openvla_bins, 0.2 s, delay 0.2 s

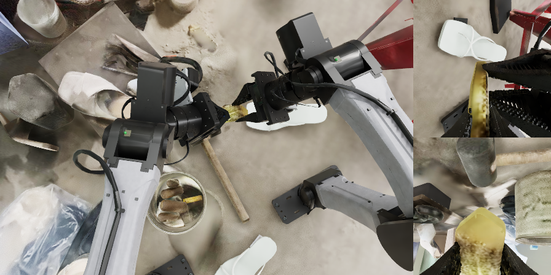R 69 -54 608, -66 27 70, 29 95 -9, 33. L 33 -43 580, 69 -15 71, 62 -39 -69, 12. Camera 782, 0 -17 -99

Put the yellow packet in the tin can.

130 128 127 129 128 127 254 127 129 126 128 128 128 0
